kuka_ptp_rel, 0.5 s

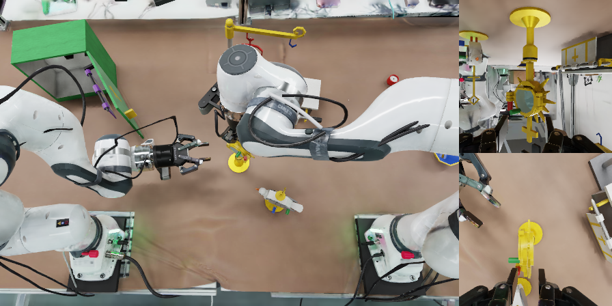R joints 48 10 16 -103 -6 112 15, 279 9 287, 0 -2 -100, 79 -62 1, 26. L joints 9 7 -40 -165 -129 104 -5, 261 124 184, 14 -99 -10, 99 14 0, 46. Camera -38 26 1051, 32 2 -95, 0 -100 -2

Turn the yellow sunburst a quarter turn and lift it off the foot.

R: PTP_REL {A1 -0.23, A2 0.27, A3 0.29, A4 -0.56, A5 -0.15, A6 0.82, A7 0.19}
R: GRIP(26.1)
L: GRIP(45.9)
